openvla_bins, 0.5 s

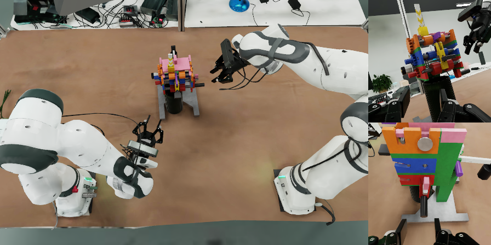R 137 -214 1084, -65 34 68, -11 -93 35, 45. L -133 -13 1047, 34 -91 22, 92 38 12, 44. Camera 1172, 0 -39 -92

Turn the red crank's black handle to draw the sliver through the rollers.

122 132 136 126 126 129 134 128 128 128 128 128 128 136
